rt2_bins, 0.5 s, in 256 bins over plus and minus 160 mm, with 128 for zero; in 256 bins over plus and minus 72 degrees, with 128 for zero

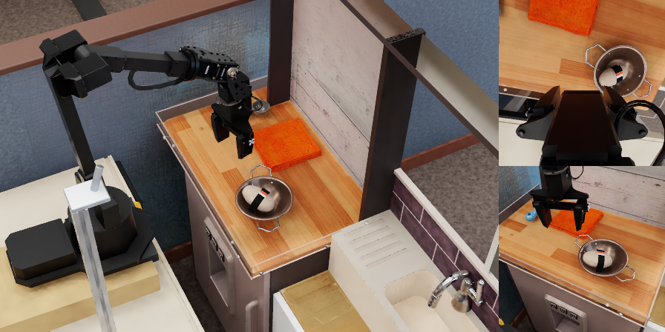R 253 36 108, 1 -8 -100, 26 -96 7, 56. Camera -128 -867 1079, 29 63 -72, 91 -42 -1

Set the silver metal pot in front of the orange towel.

0 131 66 115 133 128 193 0
